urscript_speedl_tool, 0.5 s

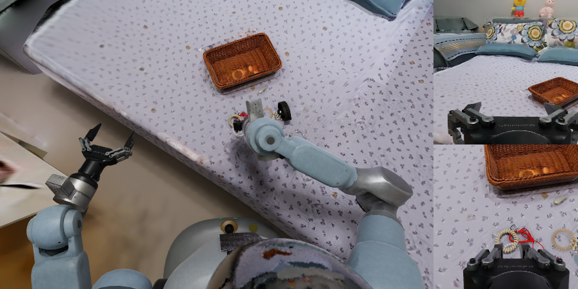R 88 831 383, -12 84 53, 98 1 21, 28. L -286 662 283, 25 26 93, 97 -3 -25, 104. Camera 926, 0 94 33, 100 0 0

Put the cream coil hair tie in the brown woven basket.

speedl(in_tool([-0.008, -0.031, 0.044, -0.01, -0.11, 0.02]), a=5) # right
rq_move(189) # right
speedl(in_tool([0.000, 0.000, 0.000, 0.00, 0.00, 0.00]), a=5) # left
rq_move(0) # left
